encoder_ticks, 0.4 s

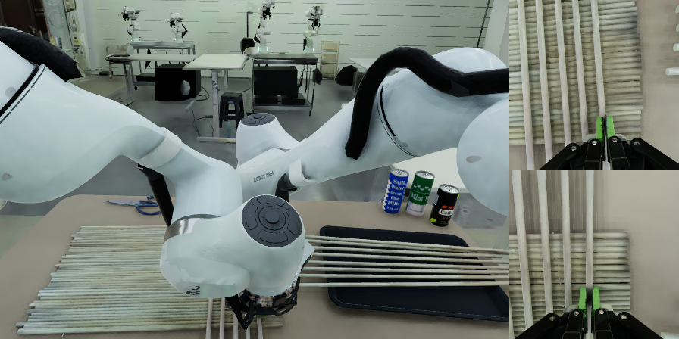R joints 27 29 9 -99 -15 135 42, 576 -15 25, 17 1 -99, 6 -100 0, 6. L joints -48 6 -9 -133 39 146 -91, 345 -30 24, 39 2 -92, 6 -100 0, 6. Camera -89 -15 554, 89 0 -45, 1 -100 2
2350,2374,2155,920,1880,3578,2529,6,1506,2121,1951,536,2489,3711,1007,6

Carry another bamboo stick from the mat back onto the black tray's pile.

2351,2361,2154,921,1880,3569,2528,0,1505,2108,1948,538,2474,3698,1021,0
